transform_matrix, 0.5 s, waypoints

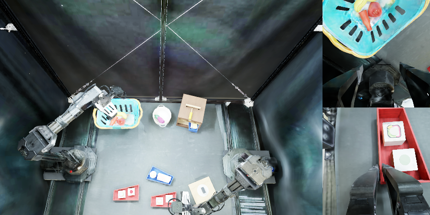R -219 -69 25, 2 69 -72, 100 -3 0, 3. L 210 284 254, -2 2 -100, -66 -75 0, 62. Camera -222 7 1252, 43 -1 -90, 1 -100 2
right matrix: 0.018 1.000 0.019 -0.219 0.721 -0.026 0.693 -0.069 0.693 0.001 -0.721 0.025; gripper: 0.003
left matrix: 0.754 -0.656 -0.020 0.210 -0.656 -0.754 0.017 0.284 -0.026 0.000 -1.000 0.254; gripper: 0.062

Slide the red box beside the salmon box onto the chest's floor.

right matrix: 0.117 0.986 0.116 -0.193 0.712 -0.165 0.683 -0.071 0.693 0.003 -0.721 0.074; gripper: 0.000
left matrix: 0.755 -0.655 -0.021 0.209 -0.655 -0.755 0.018 0.284 -0.027 0.000 -1.000 0.254
